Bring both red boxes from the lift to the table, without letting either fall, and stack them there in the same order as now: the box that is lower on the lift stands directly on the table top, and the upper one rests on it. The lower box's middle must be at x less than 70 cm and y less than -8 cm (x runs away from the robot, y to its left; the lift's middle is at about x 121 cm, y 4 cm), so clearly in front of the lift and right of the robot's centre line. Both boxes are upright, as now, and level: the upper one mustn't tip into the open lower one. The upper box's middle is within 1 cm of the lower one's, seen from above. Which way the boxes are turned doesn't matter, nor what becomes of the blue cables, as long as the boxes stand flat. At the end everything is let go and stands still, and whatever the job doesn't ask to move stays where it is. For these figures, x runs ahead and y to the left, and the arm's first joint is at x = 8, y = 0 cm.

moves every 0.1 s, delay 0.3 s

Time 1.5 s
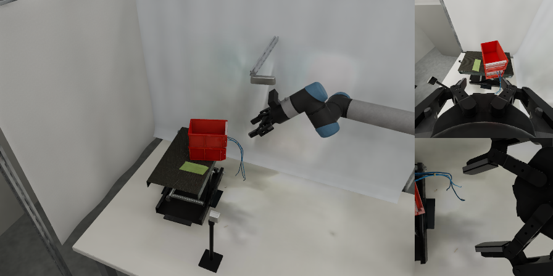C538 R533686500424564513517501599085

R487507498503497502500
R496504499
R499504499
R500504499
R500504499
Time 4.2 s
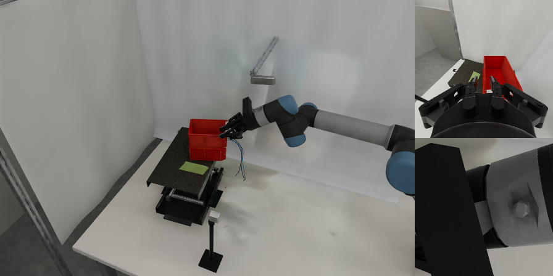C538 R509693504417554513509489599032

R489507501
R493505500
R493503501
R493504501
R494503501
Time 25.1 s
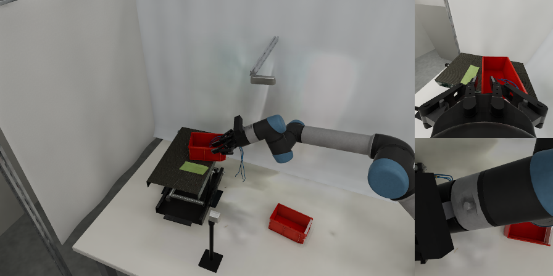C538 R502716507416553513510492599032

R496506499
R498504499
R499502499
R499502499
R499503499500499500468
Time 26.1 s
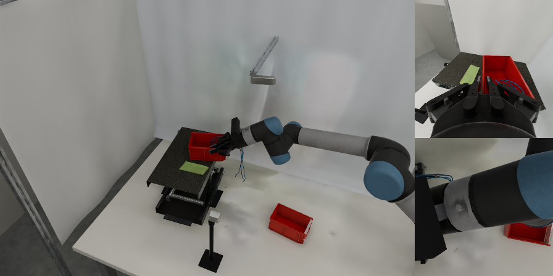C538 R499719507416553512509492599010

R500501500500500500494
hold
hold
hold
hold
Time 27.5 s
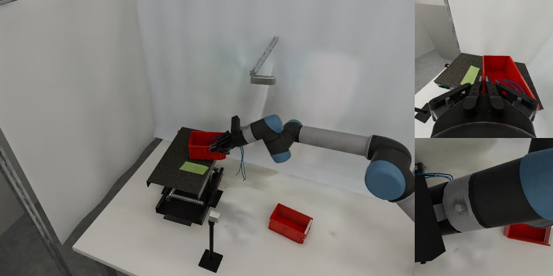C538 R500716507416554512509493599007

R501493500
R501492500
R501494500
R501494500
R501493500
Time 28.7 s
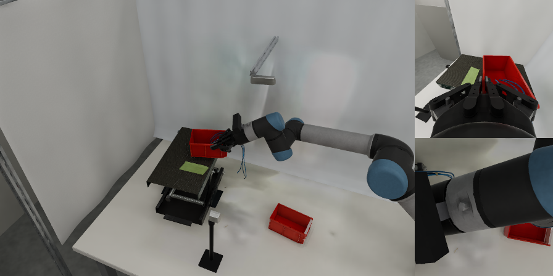C538 R501714507416553512509493599007

hold
R501498500
R505498501500501500494
R512498502500503500494
R519498503499504500494
R525498503499505500494
R532498503499506500494
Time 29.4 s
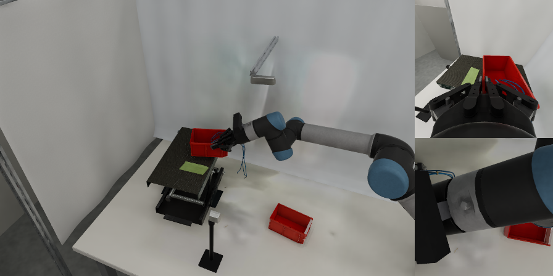C538 R502713507416553512510492599007

R539498503500508500494
R546498501500509499494
R552499499500509499494
R558501496499509500494
R564503493499510500494
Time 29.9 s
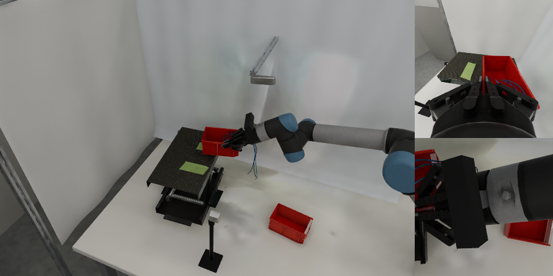C538 R515712508418554519519493598007

R570504489499511500494
R575506485500512500494
R579508481500512501494
R581510477500511501494
R583512474499511500494
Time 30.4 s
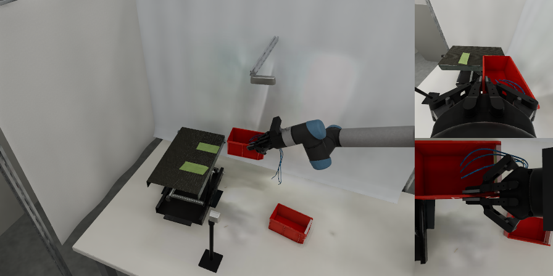C538 R544714505422555531534494594007

R584514471499511500494
R584516468499512501494
R582517466500511501494
R579518465500510501494
R575518465500510501494
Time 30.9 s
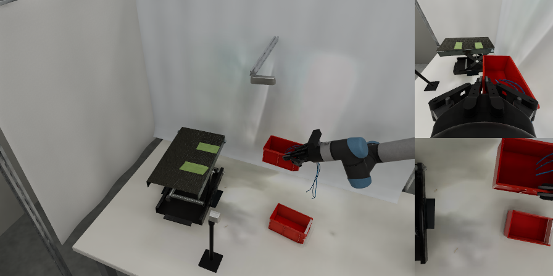C538 R581719494429555544549495587007

R570518466500509501494
R563517468500509501494
R556516471500507500494
R548515474500506501494
R539512479500505500494
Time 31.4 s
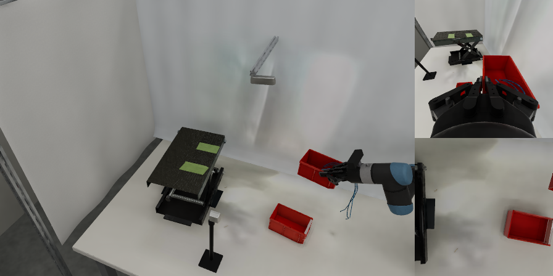C538 R615727478435553555562496578007

R528509484500504501494
R517505491
R507503496
R502502499
hold
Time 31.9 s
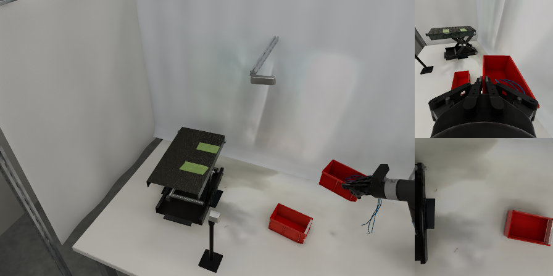C538 R634732467440553560568496573007

hold
hold
hold
hold
hold
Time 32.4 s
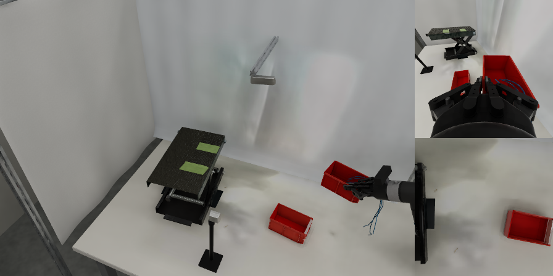C538 R635733467440553560569496573007

hold
R498501502
R494504506
R487510513
R481517519
R476524524
R473531526
R471538528
R472545527
R475551525
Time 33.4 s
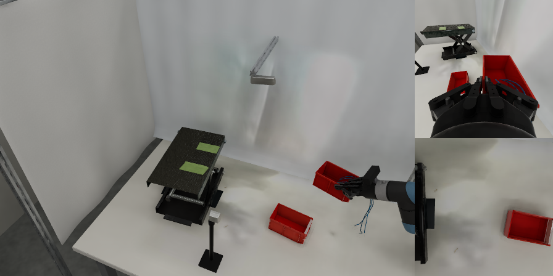C538 R628740474440553560569496573007

R478555520
R482556516
R487553512
R491547509
R494537505
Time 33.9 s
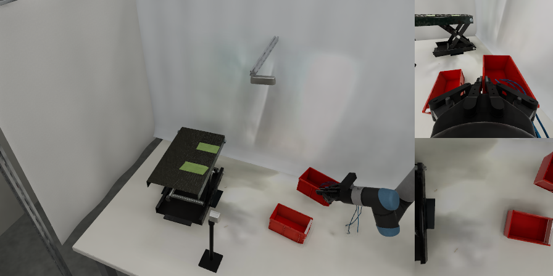C538 R617762484440553560569496573007

R497523503
R499510501
R499502501
hold
hold
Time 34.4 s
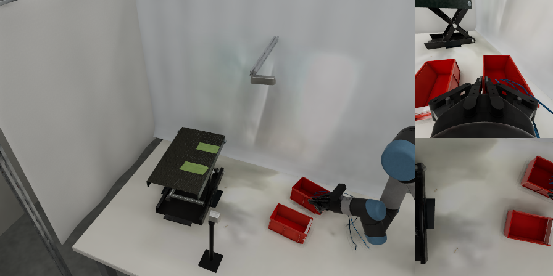C538 R614779487440553560569496573007

hold
hold
hold
hold
hold
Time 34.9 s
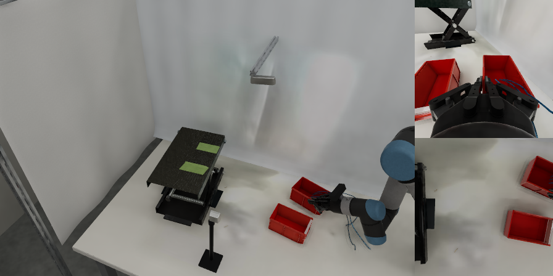C538 R614779487440553560569496573007

R500503500
R501504500
R501505500
R501504500
R500504500
R500503500
R500502500
R501502500
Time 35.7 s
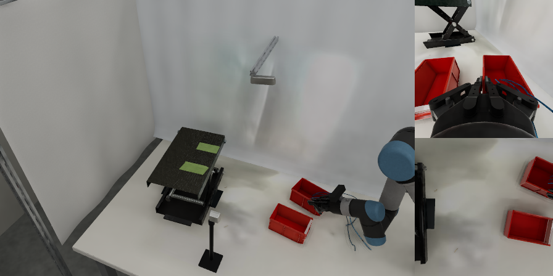C538 R614781487440553560569496573007

R501502500
R500502500
R500502500
R500502500
R501502500
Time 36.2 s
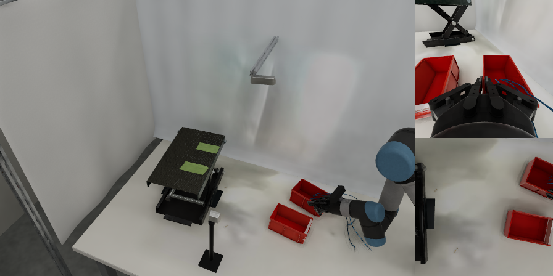C538 R614782487440553560569496573007

R501502500
R500502500
R500502500
R500502500
hold
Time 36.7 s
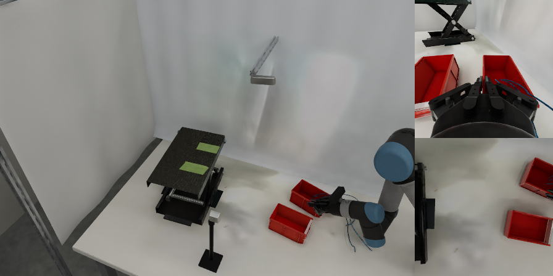C538 R614783487440553560569496573007

hold
R501501500500500500525
R501501500500500500525
R501501500500500500525
R500501499499500499513
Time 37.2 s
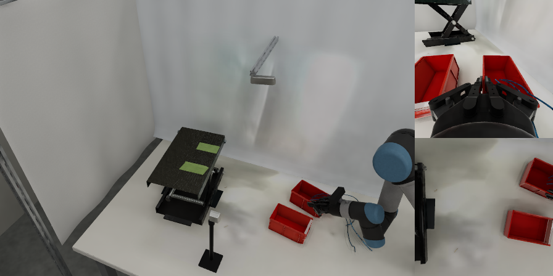C538 R614784487440552560569496573007

hold
hold
hold
hold
hold
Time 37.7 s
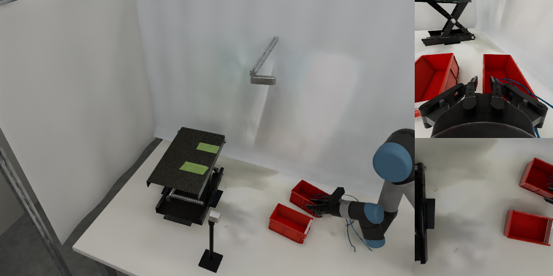C538 R614784487440554560569496573032

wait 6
R512487491
R534464472
R543455464
R528470476
R509491493
hold
hold
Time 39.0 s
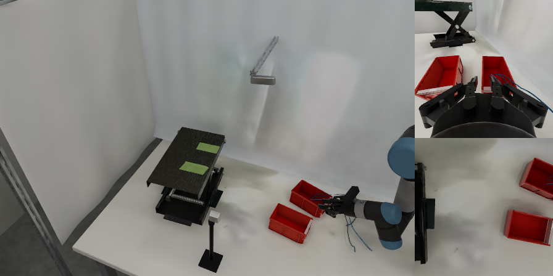C538 R624773478440553560569496572032

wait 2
R493502494500499500500
R475502479500496500500
R454503457499491500500
R439502436499488500500
R438499425499487500500
R446496428500489501500
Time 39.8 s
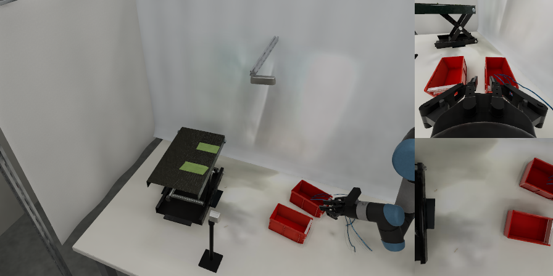C538 R620772473438553558567496575032

R465496447500492501500
R483497474500496501500
R496499493
hold
hold
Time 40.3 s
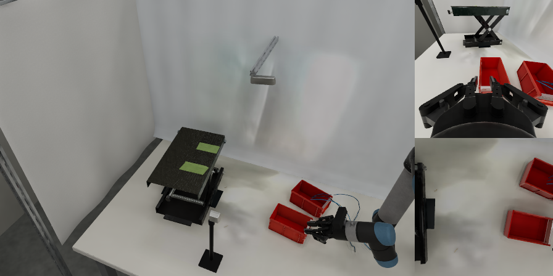C538 R598772445429553546553497585032

hold
R496503502
R492506504
R489509505
R489510505
R489511505
R490512506
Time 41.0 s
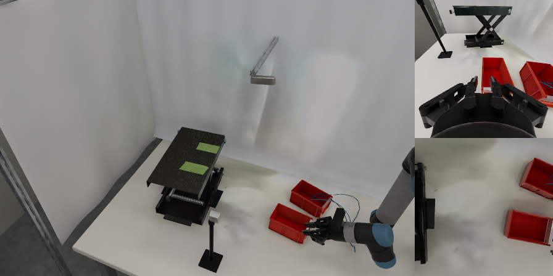C538 R596773445429553546553497585032

R490512506
R490513506
R490513506
R491513506
R495509504
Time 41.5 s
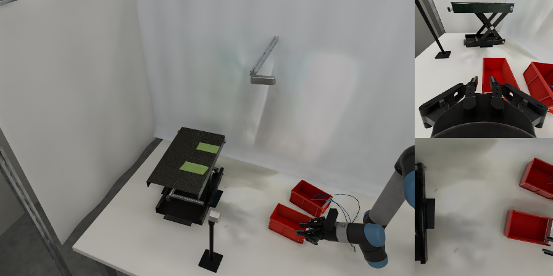C538 R591776448428553546553498585032

R495509503
R495510504
R494510504
R495509504
R495509503
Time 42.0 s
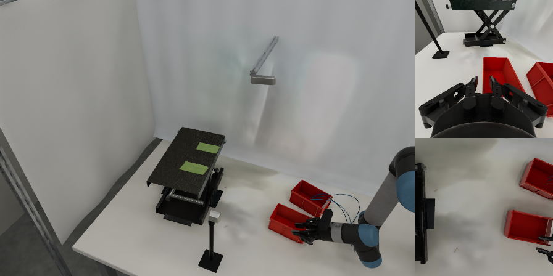C538 R587780449428553546553498585032

R496509503
R497508503
R497508503
R498507502
R499505501
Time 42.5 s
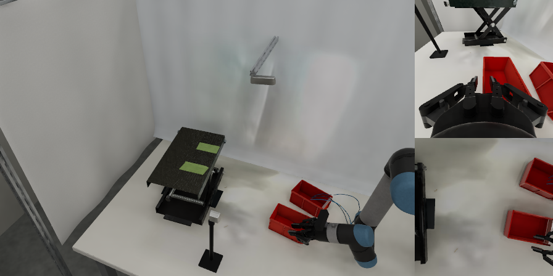C538 R585782451428553546553498585032

R501504500499501499469
R501504500499501499469
R501503500500500499471
R500501500500500500487
R500501500500500500494
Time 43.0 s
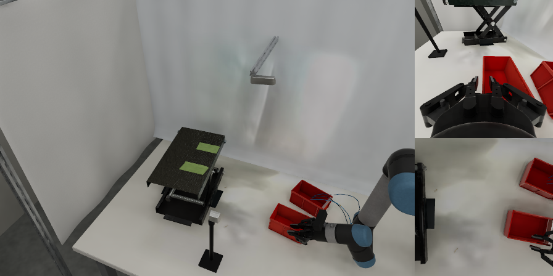C538 R584783452429553546553498585021

R500501500500500500494
R500501500500500500494
hold
hold
hold
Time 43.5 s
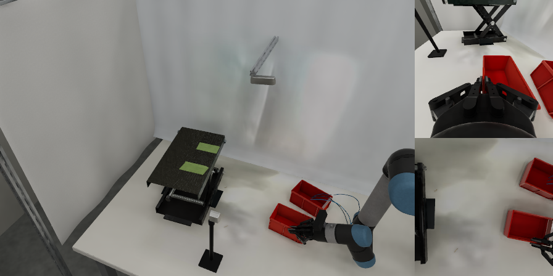C538 R584784452429553546553498585007

hold
R500498500
R500495500
R501491499
R502488499
R503488498
R504488497
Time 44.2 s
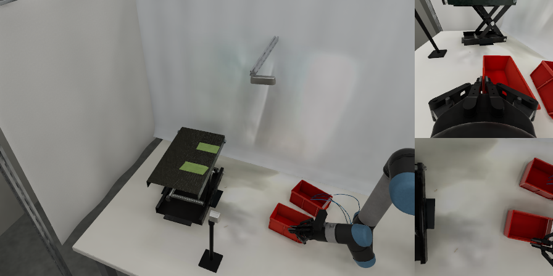C538 R584783452429553546554498584007

R503493498
R502496499
hold
hold
R503486505
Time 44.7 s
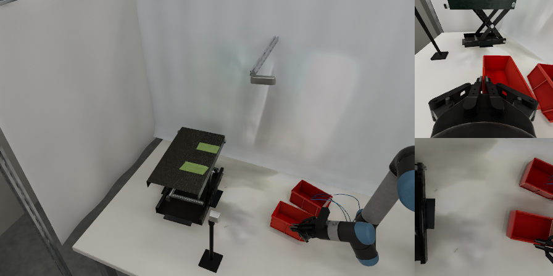C538 R585779451429553546554498584007

R510460515500501500494
R518437524
R519442521501502500494
R511468511
R503491503
hold
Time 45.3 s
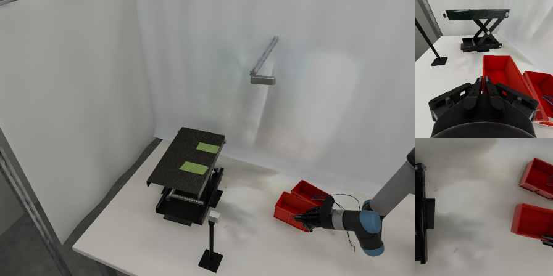C538 R589765456430553547554498584007

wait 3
R506501510
R522502534500503499494
R542502561500505499494
R557501574500507500494
R558499568500506501494
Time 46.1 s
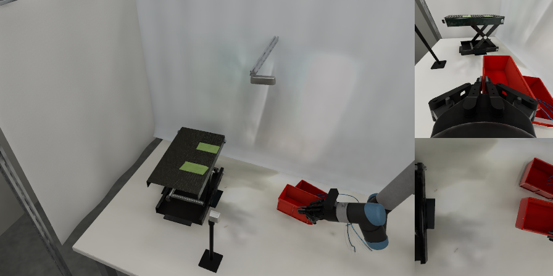C538 R593760460430553548555497583007

R544498546501505500494
R521498521
R505499504
hold
hold
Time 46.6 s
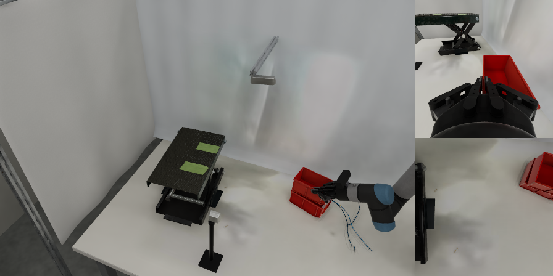C538 R614760487435554554562497578007

hold
R500502500
R500504500
R500505500
R500505500
R500505500
R500505500
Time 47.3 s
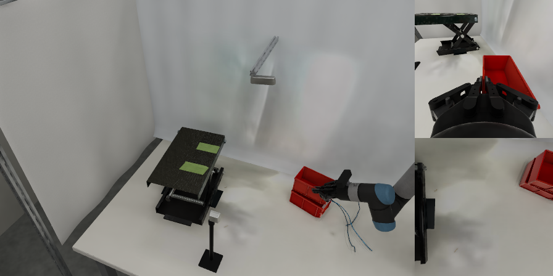C538 R614760487435553555563496578007

R500504500
R500504500
R500504500
R500505500
R500505500
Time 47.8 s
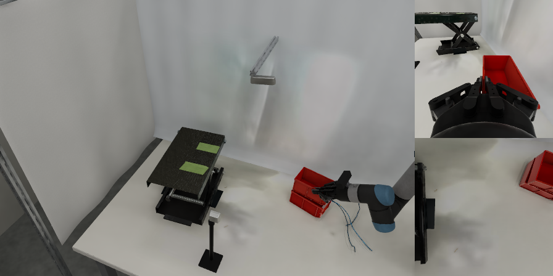C538 R614762487435553555563496578007

R500505500
R500505500
R500504500
R499504500
R499504501
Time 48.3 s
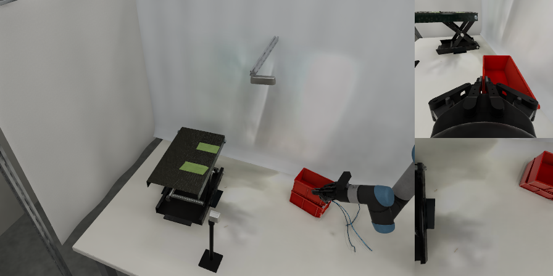C538 R614763487435553555563496578007

R500505501
R500504500
R500503500
R500503500
R500503500
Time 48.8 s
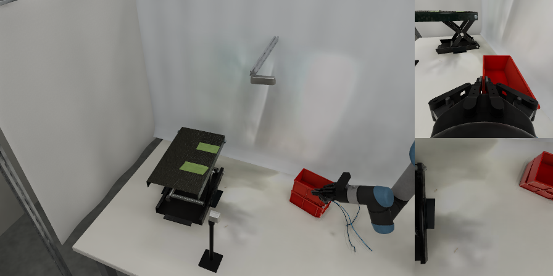C538 R614764487435553555563496578007

R500502500
R500502500499500500525
R500502500499500500525
R500502500499500500525
R500501500500500500513
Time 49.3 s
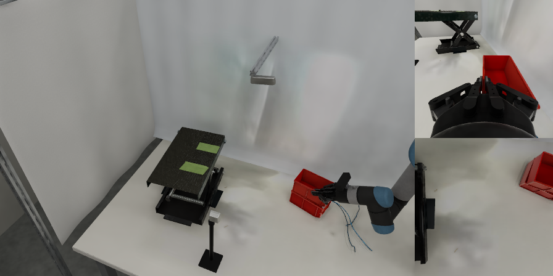C538 R614764487435553555563496578007

hold
hold
R500503500
R500503500
hold
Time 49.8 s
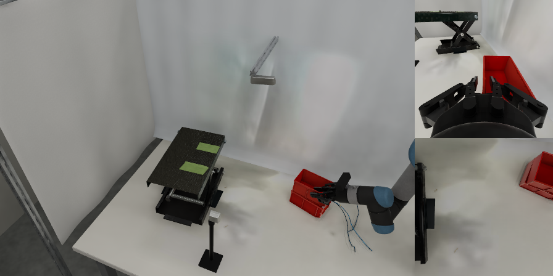C538 R614764487435553555563497578032

hold
hold
hold
hold
hold
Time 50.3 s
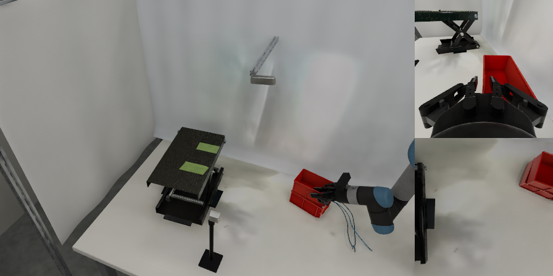C538 R614765487435553555563497578032

hold
R505494497
R519481489
R535466477
R545459467
R544464465
R532476474
R515489487
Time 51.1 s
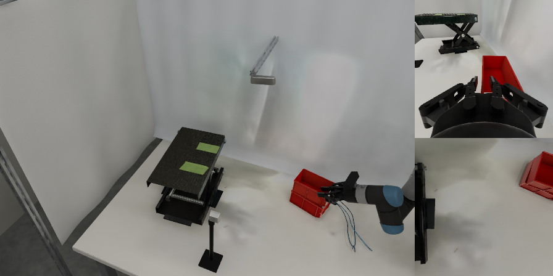C538 R622758482435554554563497578032

R504496496
hold
hold
hold
hold
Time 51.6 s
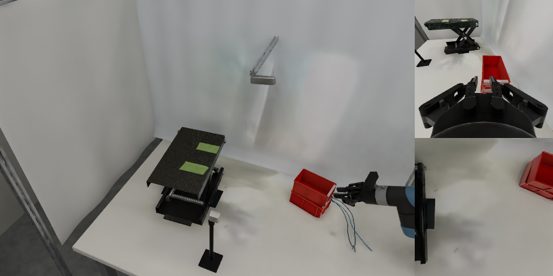C538 R632750474435553554563497578032

hold
hold
hold
hold
hold
